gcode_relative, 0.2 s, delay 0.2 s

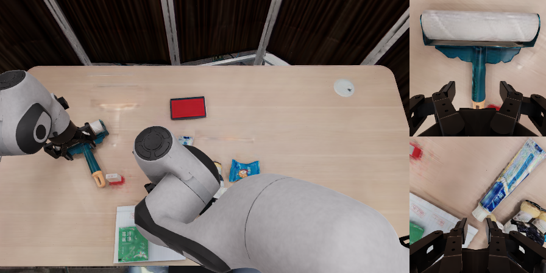R 415 74 109, 0 1 -100, 56 -83 -1, 28. L 517 362 78, -15 -9 -98, 51 -86 0, 65. Camera 245 -23 901, 37 0 -93, 1 -100 0

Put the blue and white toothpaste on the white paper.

T1 G91 G1 X22.7 Y-4.9 Z-10.3 A-0.1 B-0.3 C-13.6 S68.7
T2 G91 G1 X0.0 Y0.0 Z0.0 A0.0 B0.0 C0.0 S64.7
